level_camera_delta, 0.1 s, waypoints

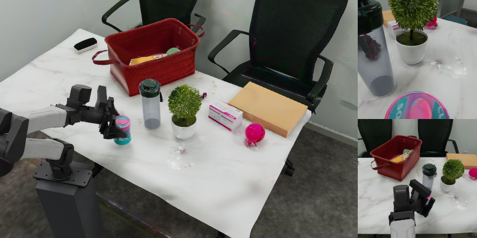R -203 1039 1047, 92 37 16, 18 -1 -98, 64. Camera 1120, 0 69 73, 100 0 0

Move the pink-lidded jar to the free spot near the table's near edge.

R499532485499511497466
